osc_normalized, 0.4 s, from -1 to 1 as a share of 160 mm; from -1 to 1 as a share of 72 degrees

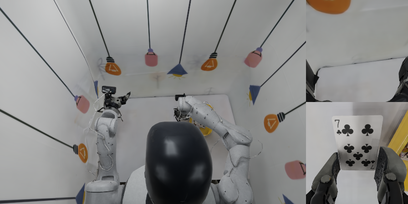R 488 -145 92, 12 1 -99, -1 -100 -1, 51. L 556 246 339, 95 -14 -26, -14 -99 2, 120. Camera 15 35 1258, 45 1 -89, -2 -100 -2

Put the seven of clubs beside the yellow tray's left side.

[-0.022, 0.043, -0.395, -0.005, -0.008, 0.001, 0.20, 0.000, 0.000, 0.000, 0.000, 0.000, 0.000, -1.00]
